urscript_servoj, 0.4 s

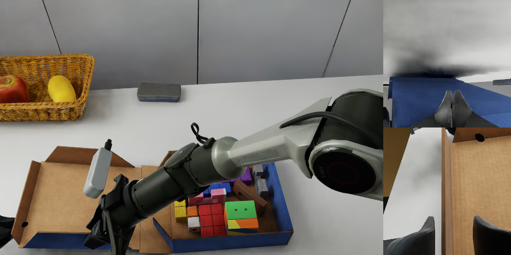R joints 56 132 -78 94 31 -114, 188 205 80, -13 79 -60, 99 5 -16, 29. L joints 53 119 -34 -57 63 -10, 221 335 43, 37 -76 -54, 90 44 -1, 0. Camera -85 41 652, 66 -3 -75, -5 -100 0
servoj([0.9805, 2.2973, -1.3612, 1.6410, 0.5426, -1.9971]) # right
rq_move(180) # right
servoj([0.9170, 2.0839, -0.6010, -1.0005, 1.1056, -0.1727]) # left
rq_move(255) # left

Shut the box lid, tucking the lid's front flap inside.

servoj([0.9650, 2.2075, -1.2967, 1.4985, 0.5294, -1.8600]) # right
rq_move(164) # right
servoj([0.9121, 2.0709, -0.5943, -1.0015, 1.1068, -0.1774]) # left
